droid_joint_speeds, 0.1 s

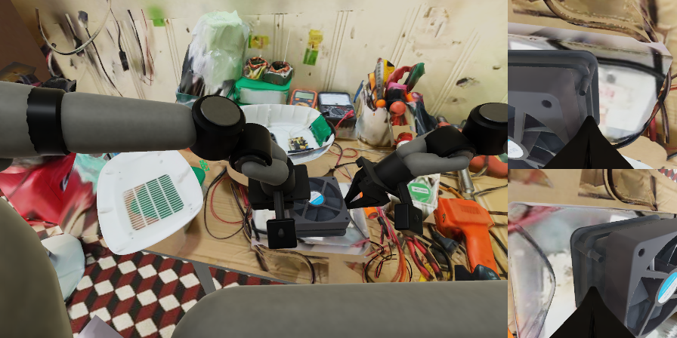R joints -11 80 -14 -134 -32 -58 -43, 354 -126 85, -3 55 -83, -2 83 55, 0. L joints -71 52 -83 -130 -41 -14 -60, 349 5 90, 16 -17 -97, 3 99 -16, 0. Torso joints 360. Base. Camera 63 62 500, 69 -1 -73, -2 -100 -1

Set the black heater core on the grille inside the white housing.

[-0.22, 0.24, -0.02, 0.07, 0.27, -0.02, -0.16, 1.00, -0.18, 0.20, 0.05, -0.02, 0.34, -0.13, -0.21, 1.00, 0.000, 0.000, 0.000, 0.00]
